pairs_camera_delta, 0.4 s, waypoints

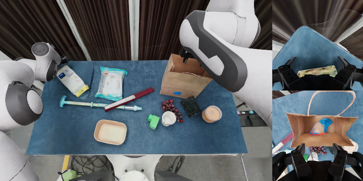R 249 -123 656, 0 41 91, 98 20 -9, 61. L -500 -160 995, -22 8 97, 82 -53 23, 85. Camera 872, -1 -41 -91

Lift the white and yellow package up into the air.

R: position x=+0 y=+0 z=+0 rotation rx=+0.0 ry=+0.0 rz=+0.1 | L: position x=+5 y=+9 z=+10 rotation rx=+1.3 ry=-0.8 rz=+0.6 grip=+1
